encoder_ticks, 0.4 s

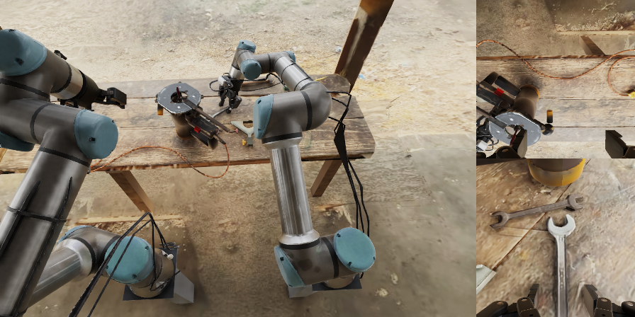R joints 99 -33 50 -96 -68 61, 731 46 11, -25 34 -91, 81 59 0, 56. L joints 72 -127 112 -102 -83 -15, 368 363 412, 47 -2 -88, 1 100 -2, 88. Camera -170 20 947, 54 -2 -84, -4 -100 0
3173,1678,2620,961,1276,2737,56,2869,603,3324,883,1105,1874,88

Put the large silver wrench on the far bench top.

3173,1678,2620,962,1276,2737,16,2869,603,3324,883,1105,1874,88
